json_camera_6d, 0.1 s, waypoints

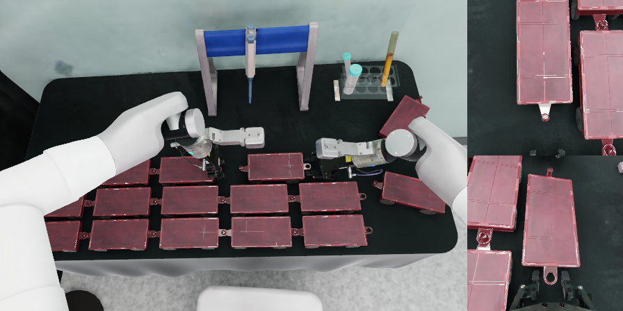R 210 29 901, -66 20 73, -1 -97 25, 30. L -38 34 905, 30 38 88, 1 92 -40, 31. Camera 886, -7 -40 -92
{"right": {"position": [0.210, 0.029, 0.901], "rotation": [-0.754, -0.157, -0.638, -0.011, -0.968, 0.250], "gripper": 0.030}, "left": {"position": [-0.038, 0.034, 0.905], "rotation": [0.955, -0.126, -0.269, 0.008, 0.917, -0.400], "gripper": 0.031}}

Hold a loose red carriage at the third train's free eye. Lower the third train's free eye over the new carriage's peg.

{"right": {"position": [0.208, 0.029, 0.900], "rotation": [-0.754, -0.161, -0.637, -0.012, -0.966, 0.259], "gripper": 0.031}, "left": {"position": [-0.040, 0.035, 0.910], "rotation": [0.956, -0.127, -0.266, 0.014, 0.921, -0.390], "gripper": 0.031}}
